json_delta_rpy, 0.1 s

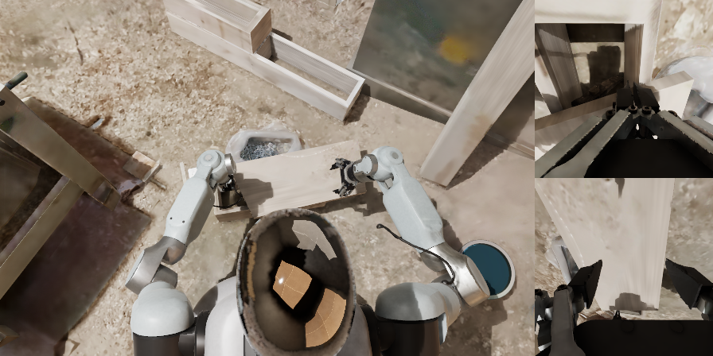R 464 -209 230, 18 32 -93, -98 -5 -21, 71. L 502 133 131, 16 -13 -98, 98 11 15, 4. Camera 4 38 1552, 34 -2 -94, -4 -100 1

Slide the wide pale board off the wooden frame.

{"right": {"grip": 0.76}, "left": {"position": {"x": 5.9, "y": 0.7, "z": 0.0}, "rotation": {"roll": 1.1, "pitch": -1.1, "yaw": -2.7}, "grip": 0.03}}
